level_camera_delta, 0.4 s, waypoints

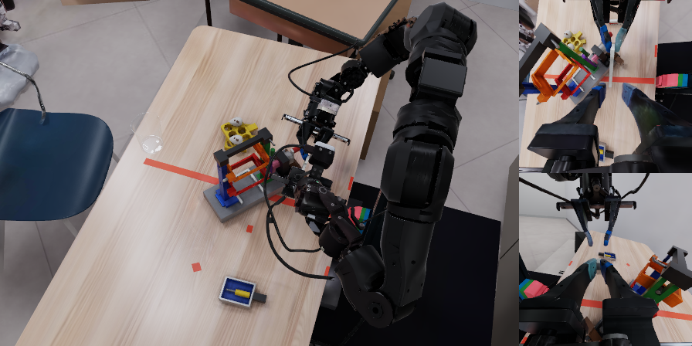R 111 973 672, -29 1 -96, -93 -24 27, 6. L 98 967 602, -3 72 69, 94 26 -23, 23. Camera 1151, 0 84 54, 100 0 0

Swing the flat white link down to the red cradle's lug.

R500500500500500500494 L498498510498505498499
